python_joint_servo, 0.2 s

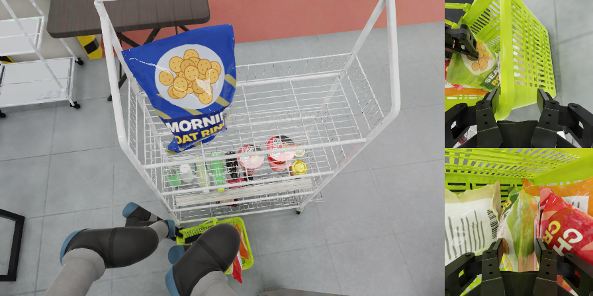R joints -141 37 49 -156 -115 40, 283 17 173, 3 -53 -85, 5 -85 53, 42. L joints -184 48 26 -133 -132 198, 384 191 162, -43 -63 -64, 0 72 -70, 50. Camera 152 1 1651, 42 -7 -91, -15 -99 1
right.servo_j([-2.466, 0.645, 0.853, -2.722, -2.015, 0.698])
right.gripper.move(0.042)
left.servo_j([-3.220, 0.837, 0.452, -2.327, -2.299, 3.450])
left.gripper.move(0.050)

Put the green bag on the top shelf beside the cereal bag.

right.servo_j([-2.467, 0.651, 0.845, -2.720, -2.016, 0.697])
right.gripper.move(0.043)
